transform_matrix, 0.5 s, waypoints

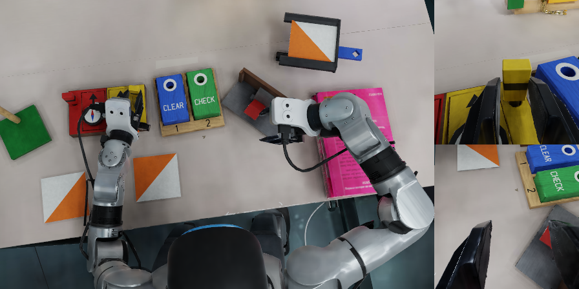R 286 -114 142, 11 75 -65, 99 -12 3, 47. L 412 151 65, 94 -23 -26, -24 -97 2, 22. Camera 81 0 921, 22 -2 -97, -10 -100 0
right matrix: 0.058 0.992 0.108 0.286 0.652 -0.120 0.749 -0.114 0.756 0.027 -0.654 0.142; gripper: 0.047
left matrix: 0.261 -0.236 0.936 0.412 -0.045 -0.972 -0.233 0.151 0.964 0.018 -0.264 0.065; gripper: 0.022

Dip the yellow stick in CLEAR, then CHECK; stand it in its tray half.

right gripper: 0.048
left matrix: 0.269 -0.233 0.934 0.411 -0.048 -0.972 -0.229 0.150 0.962 0.017 -0.273 0.059; gripper: 0.008
